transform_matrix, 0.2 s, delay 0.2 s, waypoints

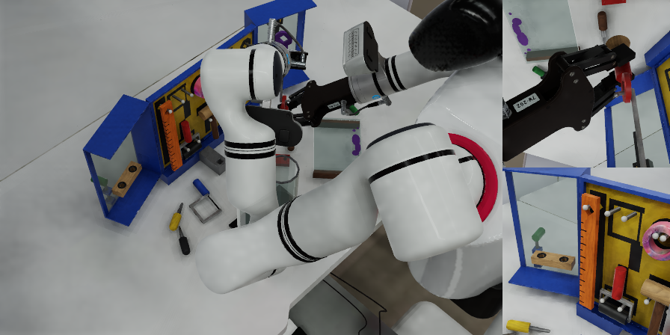R 372 -10 173, 64 53 -55, 64 -76 1, 23. L 376 2 320, 43 -65 -62, 83 55 -1, 13. Camera -146 582 1050, 43 -42 -80, -70 -72 0
right matrix: 0.420 0.645 0.639 0.372 0.362 -0.764 0.534 -0.010 0.833 0.007 -0.554 0.173; gripper: 0.023
left matrix: -0.350 0.832 0.430 0.376 0.516 0.555 -0.653 0.002 -0.782 -0.007 -0.623 0.320; gripper: 0.013

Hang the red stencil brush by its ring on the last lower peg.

right matrix: 0.422 0.644 0.638 0.372 0.357 -0.765 0.536 -0.010 0.834 0.002 -0.552 0.174; gripper: 0.000
left matrix: -0.348 0.832 0.431 0.376 0.517 0.554 -0.652 0.003 -0.782 -0.004 -0.623 0.320; gripper: 0.000
